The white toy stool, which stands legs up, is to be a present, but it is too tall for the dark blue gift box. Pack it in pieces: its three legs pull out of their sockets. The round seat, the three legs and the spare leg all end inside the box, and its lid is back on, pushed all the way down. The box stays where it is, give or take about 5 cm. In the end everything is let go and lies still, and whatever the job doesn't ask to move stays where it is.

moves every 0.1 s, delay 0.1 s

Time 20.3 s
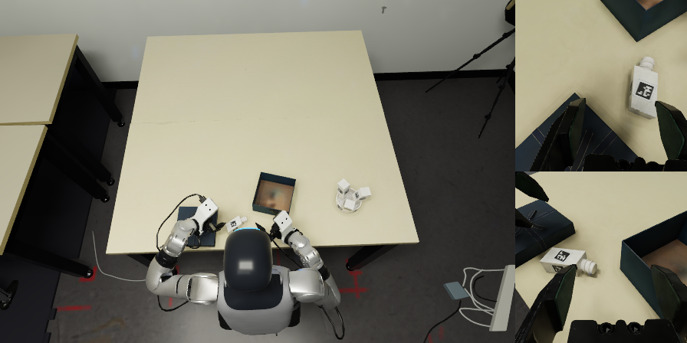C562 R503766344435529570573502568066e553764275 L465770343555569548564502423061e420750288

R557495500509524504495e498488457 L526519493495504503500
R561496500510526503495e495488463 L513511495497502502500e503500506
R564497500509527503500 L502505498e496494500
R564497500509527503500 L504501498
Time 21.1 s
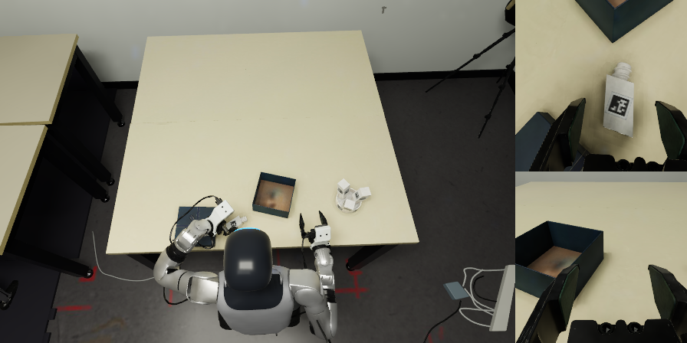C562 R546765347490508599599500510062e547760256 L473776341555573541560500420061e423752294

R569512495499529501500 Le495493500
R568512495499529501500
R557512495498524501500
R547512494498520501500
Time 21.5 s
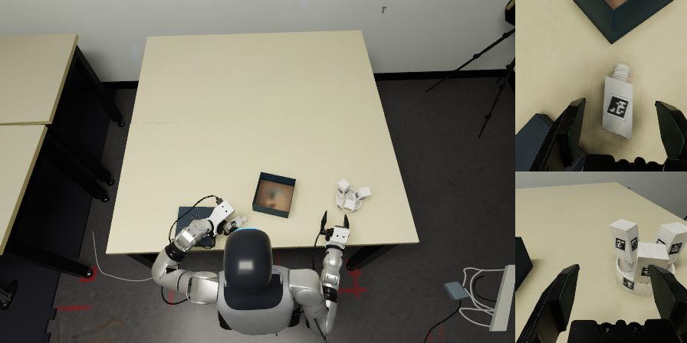C562 R570767347524507597597501476062e545763258 L474776341555573541560499420061e423751294

R526509495498511501500
R512507496498505500500
R502504497
R500503498
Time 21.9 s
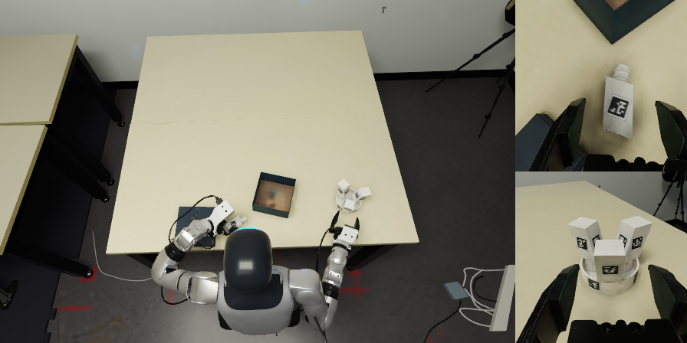C562 R579769346537508593593501463062e545764261 L474776341555573541560499420061e423751294

R499502498
R499502498
R499502499
R498501500
R498501500
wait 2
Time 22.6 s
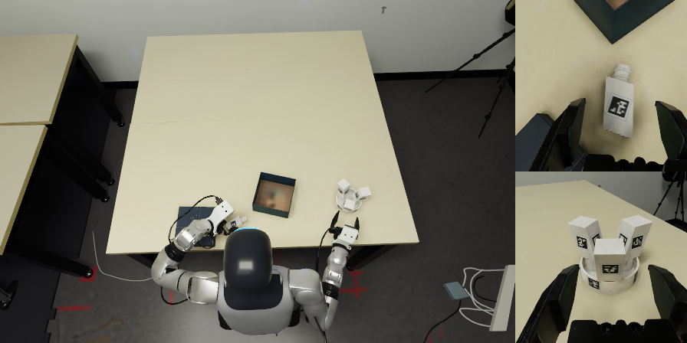C562 R579770346537508593593501463062e545764261 L474776341555573541560499420061e422751294

hold
R502506507 L503509501500501500500
R504512513 L507519503500502500500
R507516517 L507523504
R508515518 L507523503500502500500
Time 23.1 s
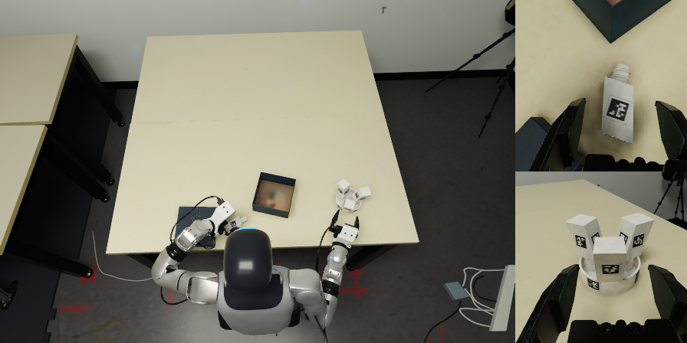C562 R580772349537508592593501463062e546765263 L475779342556573540559499419061e423751294

R508512517 L505520502
R507509515 L504519501
R507506514 L503517501
R507505515 L503517500
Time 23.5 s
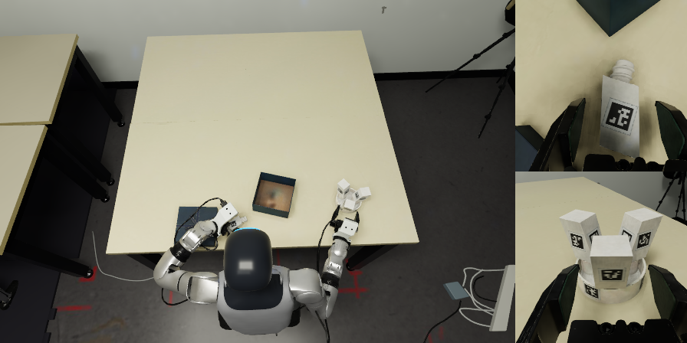C562 R582775355537508592593501463062e547766270 L476786343556573539559499419061e424753293

R505503510499500500460 L502511500500501500460
R503502504499500500460 L502505500500501500460
R502500501500500500468 L501501500500501500467
R502500501500500500483 L501500500500500500483
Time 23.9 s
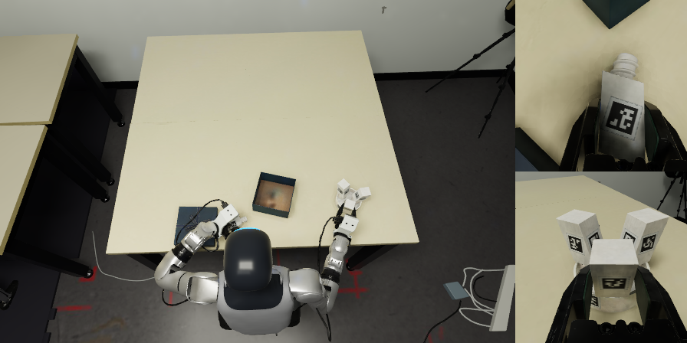C562 R583776358537509593593501463034e548766273 L477790343556573539558499419033e424754292

R502500501500500500483 L501500499501500500483
R502500501500501500483 L501500499501500500483
R501489501 L501489499
R500479500 L501480499
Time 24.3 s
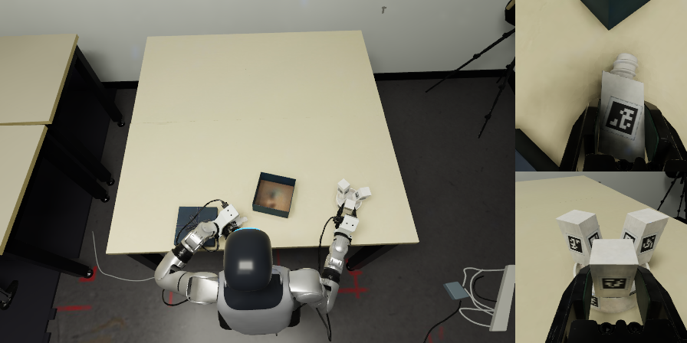C562 R583776358537509593593501463034e549766273 L477789343556573539558499419033e424754293

R499469501 L501471500
R499467500 L500470500
R499478500 L499480499
R500489500 L499491499
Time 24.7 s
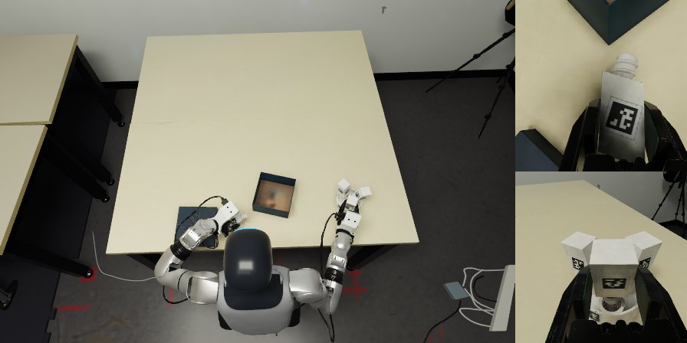C562 R583767358537509593593499463034e551765272 L477781343556573540558500418033e424753295

R500498500 L499498500
R501498500 L499498501
L499498501
L499498501
L500498501
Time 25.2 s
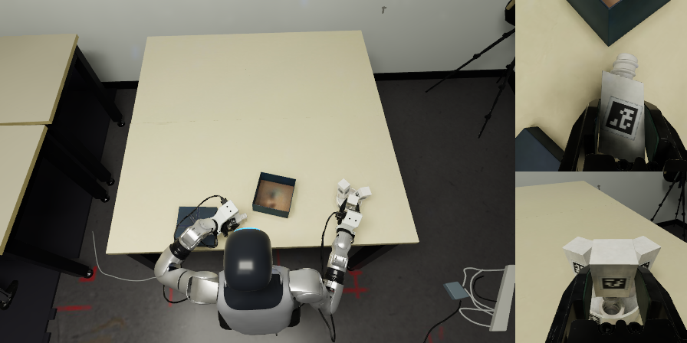C562 R583766358537509592593500463034e551764272 L477780343556573539558499419033e424752296

hold
hold
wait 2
R497491501497494501490 L505489508501498497490
R495481501495489501490 L511478516501496494490
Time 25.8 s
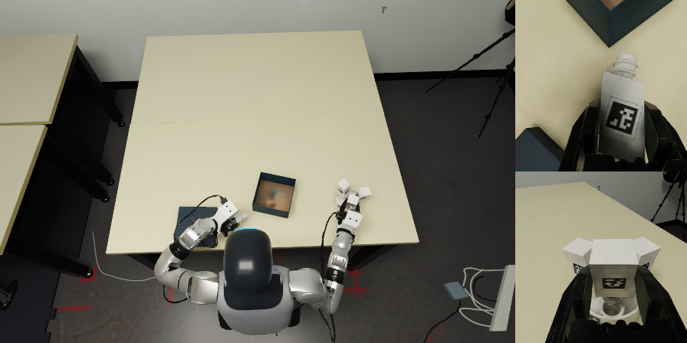C562 R583765358537509593593500463034e553764272 L477779343556572540558500419033e425752297

R493472501492484502490 L520461529502492488490
R491471501491483503490 L524452537502489486490
R488471502489480503490 L537461544502488484490
R485473502488478504490 L546477549500488484490e542498532
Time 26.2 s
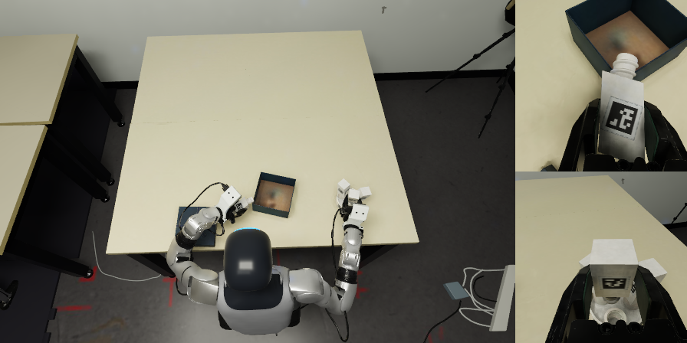C562 R581755359519517597598498481034e561757273 L486764355563560549564496424033e434753307

R483482502487476502490 L559496546498489486490e547498525
R482491503487476502490 L568504540498491489490
R480498504486475501490 L573515524498496494490
R478501505486475500490 L567521517499497499490
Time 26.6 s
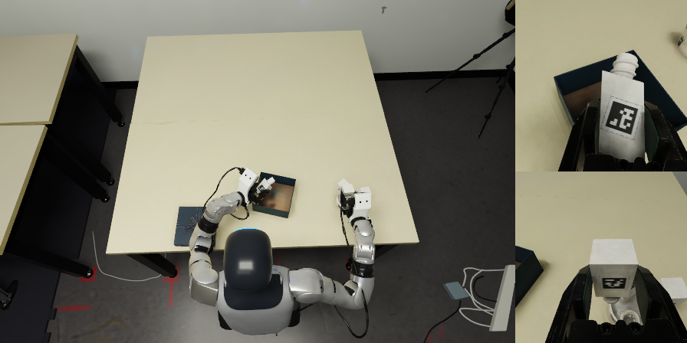C562 R573748361489532594599497513034e571746276 L508760369567549555570482431033e450753316

R476505505486475498490 L546525509497497503490
R477505505487475497490 L530525504496496506490
R479505505488475495490 L513525501493494509490
R481506505488476493490 L508525498491494510490
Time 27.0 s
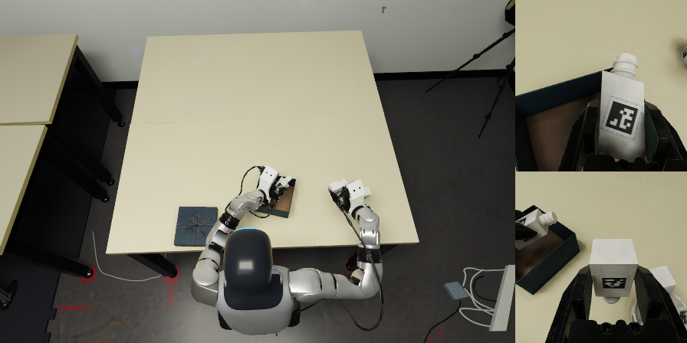C562 R563748362460546579589498546034e574735284 L522768374563554556575479437033e464752318

R482509505488477492490 L504526497489494511490
R483511504488478491490 L502526497488494511490
R484517504488478490490 L503525496489494511490
R484521503489477488490 L502524496490495511490
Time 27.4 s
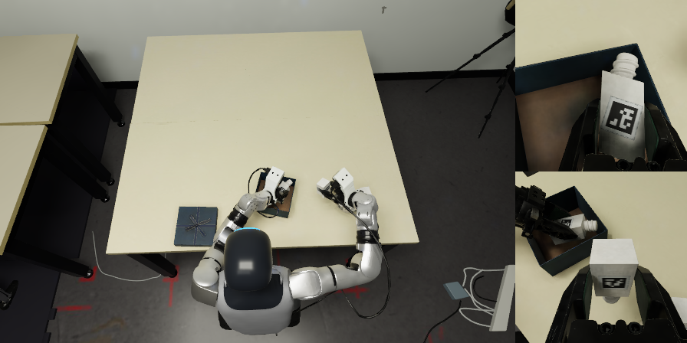C562 R553748364443558558570497572034e573728294 L523777373552568552582480446033e470749319

R487522503490478488490 L502521497493497508490
R488522502491480488490 L500518499497498505490
R496515501493489492490 L502516500499499503490
R502509500496496496490 L504514500500500503490
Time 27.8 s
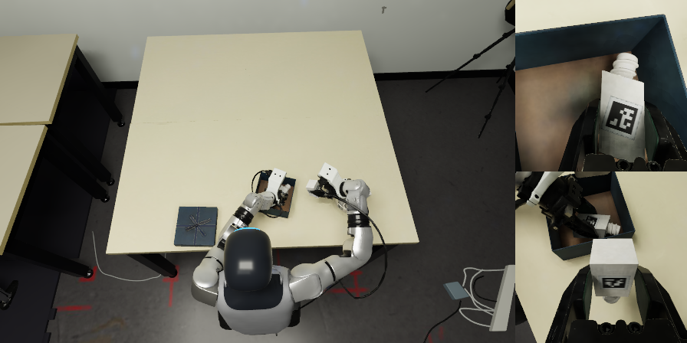C562 R545753365437569535546497589034e569727305 L522785372543577548586480453033e474746319

R506502501 L504509499500502503514
R503499502 L504502500502502502512
R503498503 L503500498502502502509
R502497503 L503498500503502502500
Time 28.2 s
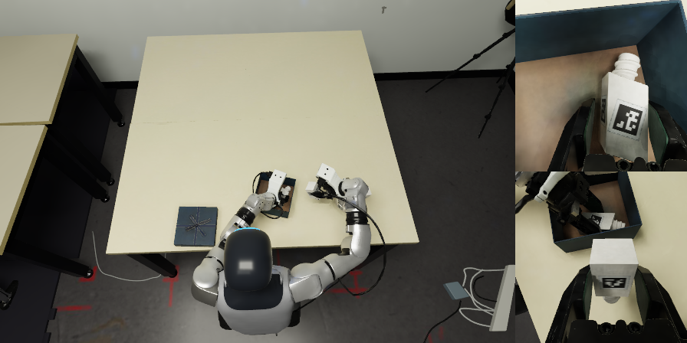C562 R546755365438572531544499590034e568728306 L523788372542578546587480455044e475745319

R502497503 L504497499503502501500
R501498502 L504497500503502501500
R501498501 L504497500502502501500
hold
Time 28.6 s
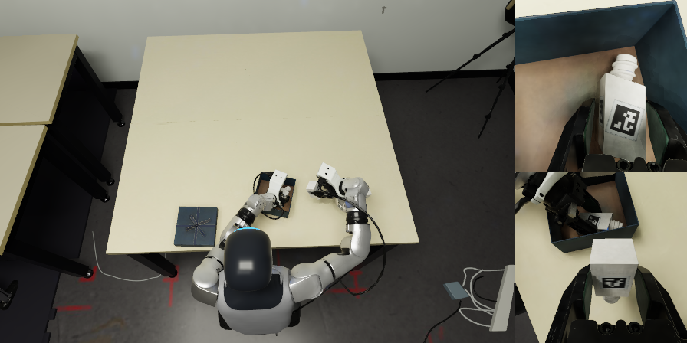C562 R546755365438572532545498589034e568727306 L523788372542578547587482453044e475746319

hold
hold
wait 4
L499488500502500499500
L499476500503500498500
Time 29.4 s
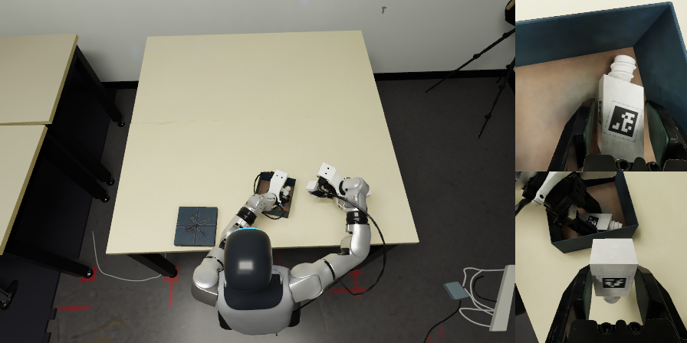C562 R546755365438572532545498589034e568727306 L523788372542578547586483453044e475746319

L499467499506499495500
L497466499509498493500
L494463498512498491500
L490459499513498491500
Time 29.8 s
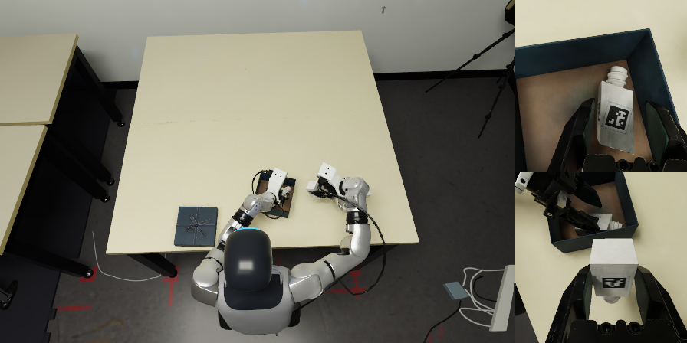C562 R546755365438572532545498589034e568727306 L522779372544572555586484452044e472749318

Re502494498 L480460496511499494500
Re502493498 L471463493508500497500
R483503503499499499490 L456475488506501499490
R467505507498497499490 L445486486506501499490
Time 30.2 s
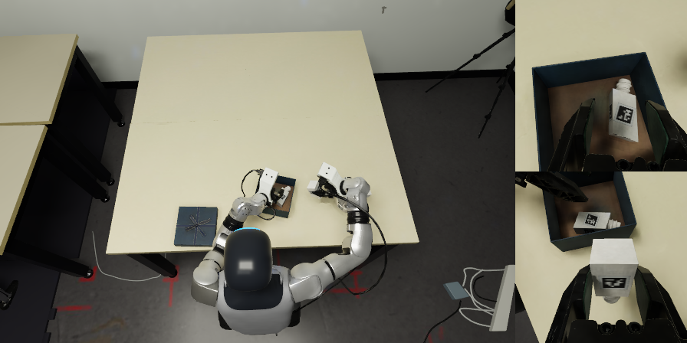C562 R546754366439572533544497590034e568726307 L515766371546562564586485452042e466754316

R452504511498496497490 L434493483508501499481
R447506513498496496490 L429493481510502499486
R445509514497496494490 L436493481509502499484e432506476
R446509514497497493490 L446493483508503499490e434497473
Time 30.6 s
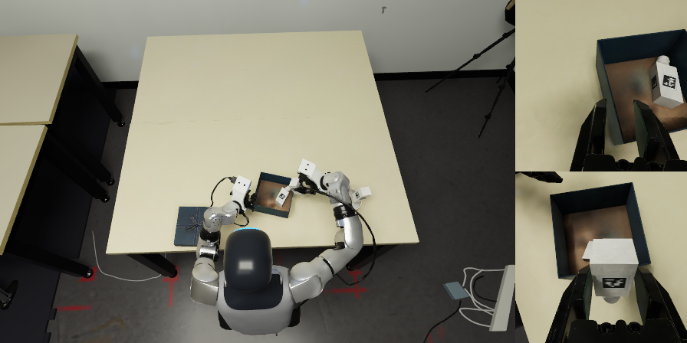C562 R528755369437573528539498592034e563727313 L490765365544557569587491452020e451760309

R447509515497497493490 L461493485506503497490
R449510515497497493490 L466494488505503497495
R461520513498498493490 L466494492506500497500
R474529510499500494490 L463496495506499499500
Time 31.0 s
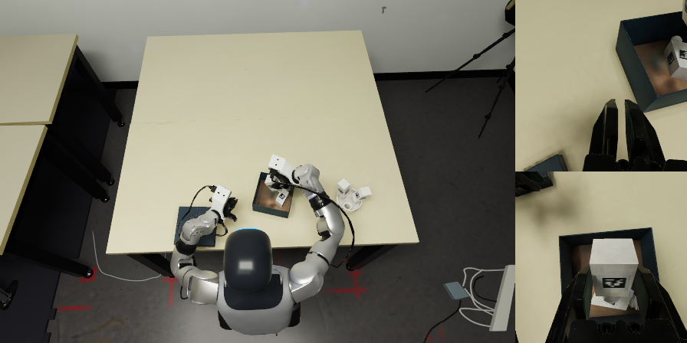C562 R507757373439577522532498595034e551728323 L476765359548553570585493447007e432759299

R490537506500501495490 L464497495506499498500e472489465
R496539504501500496490 L461498496507499499500
R502540503501500496490 L461499496507499499494
R501538502501499496490 L459499497508498500494
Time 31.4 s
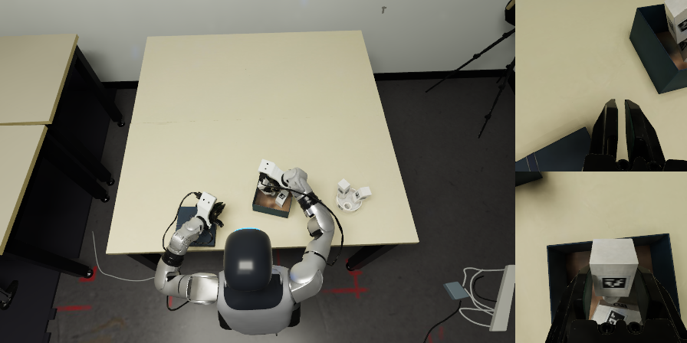C562 R503770374443579521533499594034e546732324 L465767355550549571584494446003e424755287

R504527501501500491490 L458500498508498500500
R507517500500500486490 L458500498508498501500
R511510499499501482490 L470497501506498501500
R510509498498501482490 L481495502504498502500
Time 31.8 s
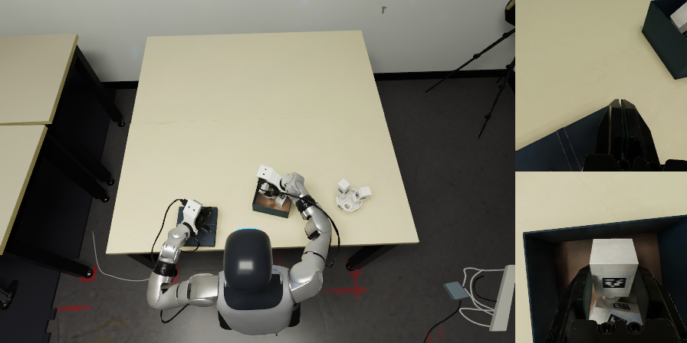C562 R505778374451584521534496594034e544735324 L454769352551544574584496445000e421754276

R509509499498502481490 L490496502502498502500
R507508501499502481490 L491498501501498502500
R505507505499502481490 L491500501500497502500
R504507507499502480490 L491500501500497502500
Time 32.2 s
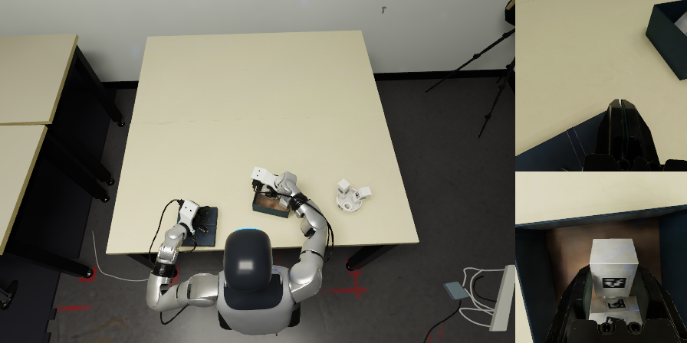C562 R506781374468593520534491594034e539733326 L452768353550542575584498445000e421753275

R503507508499502480490 L493500501
R506506508500503480490 L495500500
R509504507501502486514 L497500500
R509501505502501491513
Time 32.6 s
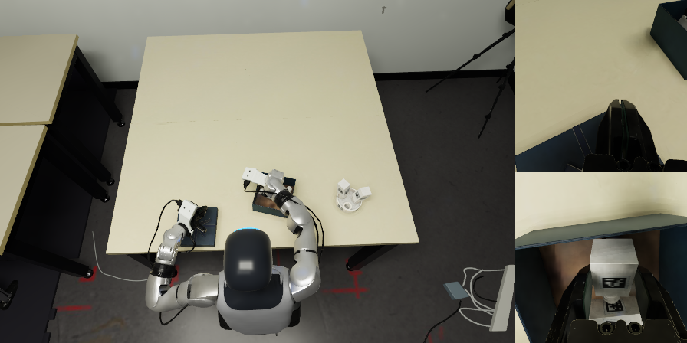C562 R504783375486597518533487593035e528731328 L450768353549543576585499447000e420753275

R508500504502500495510
R505499503502499496500
R504498503502499496500
R504498503502499496500
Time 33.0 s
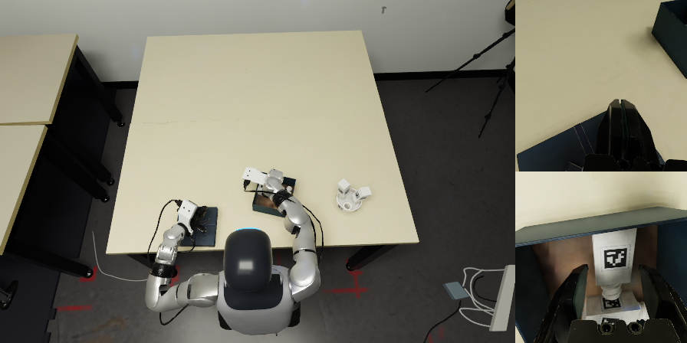C562 R506784376490598518534486593045e526730328 L450768353548543576585499447000e420753275

R503498503502499497500
R501498502
R500498501
hold
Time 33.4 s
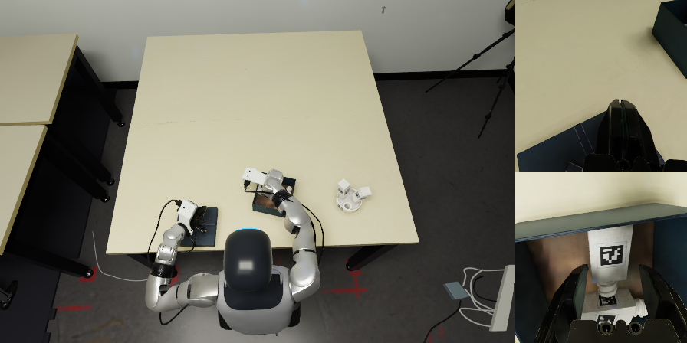C562 R507783376492598520533484593045e526730328 L450768353548543576585499447000e420753275

hold
hold
hold
R501489500501500503500
R501477500502499506500
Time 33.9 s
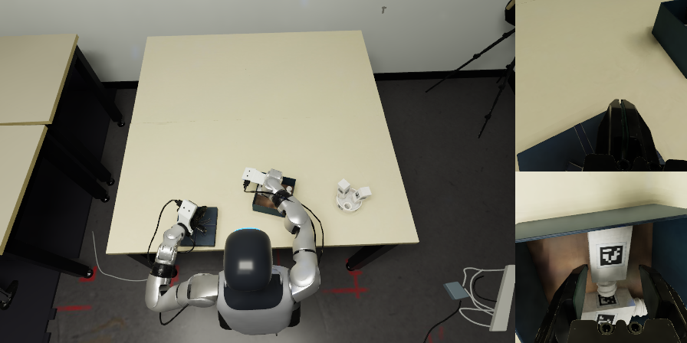C562 R507783377492598521533483593045e527730328 L450768353548543576585499447000e420753275

R499475499504498514500
R493479496506496520500
R492483495507494524500
R491482496508494525500
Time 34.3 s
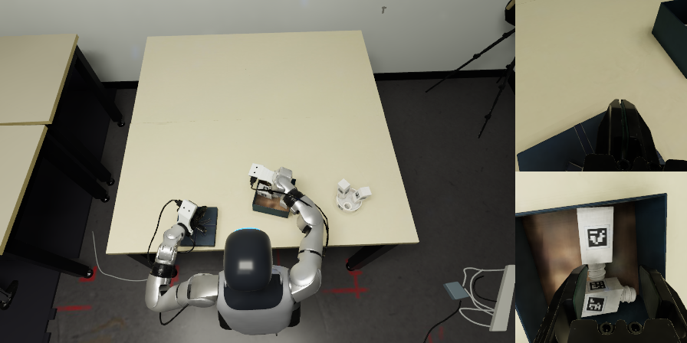C562 R510776377480594526534482592045e538729327 L450768353548543576585499447000e420753275

R496479501511500524500
R502477504513507522500
R510475509514515521500
R516474511514520520500
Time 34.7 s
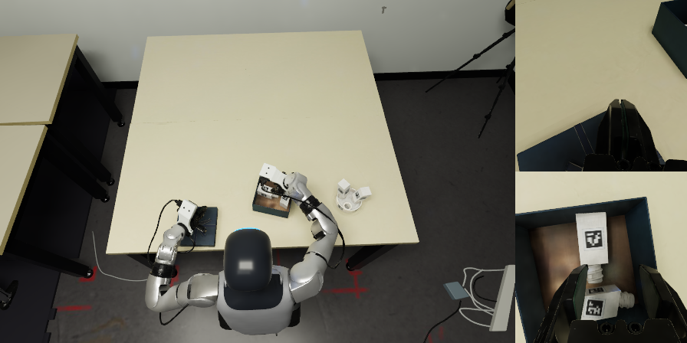C562 R512772378460583538542480588045e549734322 L450768353548543576585499447000e420753275

R520474513515522520500
R522473513516523519500
R524475512516523518500
R526477511516524517500
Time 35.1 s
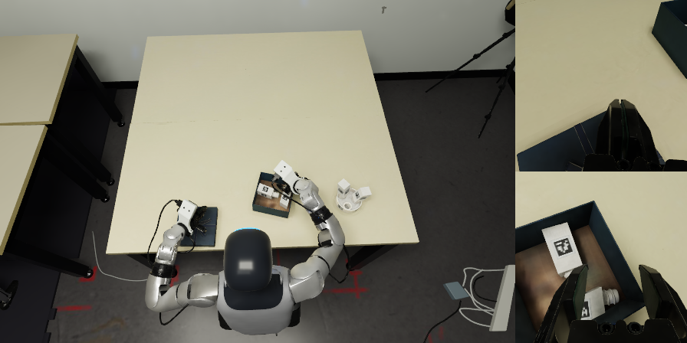C562 R519766382458567561568478570045e555741316 L450768353548543576585499447000e420753275

R528482508516525513506
R530485506516526509506
R533488503515527507505
R535491500515528506500
